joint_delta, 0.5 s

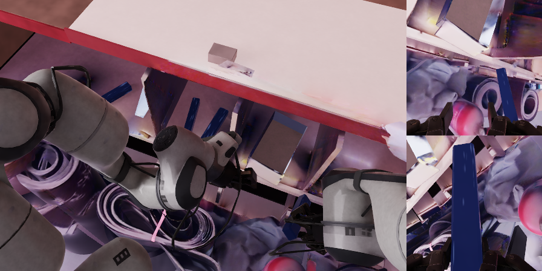R joints 16 5 1 -159 93 156 -34, 347 -109 134, 13 46 -88, -59 -68 -44, 41. L joints 66 38 -71 -161 -4 187 -6, 411 52 167, 20 -57 -80, 16 -78 60, 49. Camera 43 58 1047, 48 16 -86, 33 -95 0

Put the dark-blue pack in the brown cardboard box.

R526562543505867307125460 L499467491476471510484501
